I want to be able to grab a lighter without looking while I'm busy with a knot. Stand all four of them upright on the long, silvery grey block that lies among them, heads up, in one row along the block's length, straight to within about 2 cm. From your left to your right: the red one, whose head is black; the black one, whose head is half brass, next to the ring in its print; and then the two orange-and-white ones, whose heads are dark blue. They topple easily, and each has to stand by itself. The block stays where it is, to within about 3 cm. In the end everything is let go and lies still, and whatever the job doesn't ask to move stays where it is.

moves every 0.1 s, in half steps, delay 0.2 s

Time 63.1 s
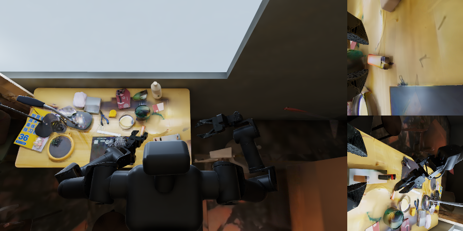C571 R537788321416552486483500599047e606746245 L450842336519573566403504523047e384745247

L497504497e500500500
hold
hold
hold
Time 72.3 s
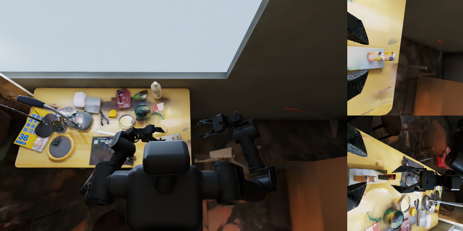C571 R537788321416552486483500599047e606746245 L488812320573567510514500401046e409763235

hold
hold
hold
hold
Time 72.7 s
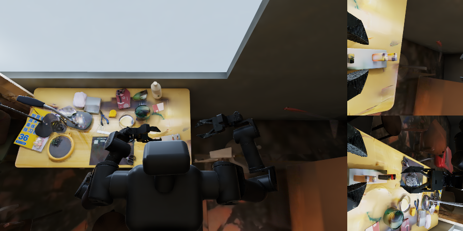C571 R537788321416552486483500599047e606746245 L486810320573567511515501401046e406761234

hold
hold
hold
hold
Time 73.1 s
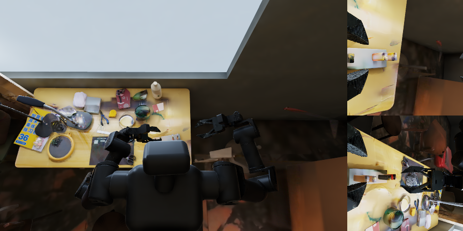C571 R537788321416552486483500599047e606746245 L486810319573567511514500401046e406761234

hold
hold
hold
hold
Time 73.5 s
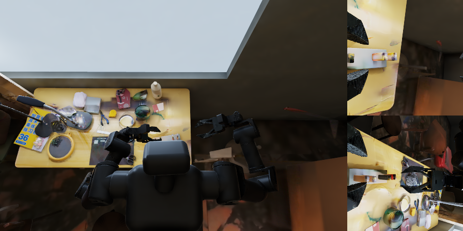C571 R537788321416552486483500599047e606746245 L486810319573567511514500401046e406761234

hold
hold
hold
hold
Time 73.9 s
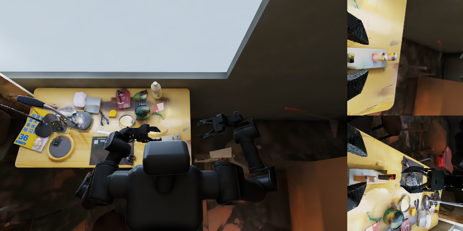C571 R537788321416552486483500599047e606746245 L486810319573567511514500401046e406761234

done
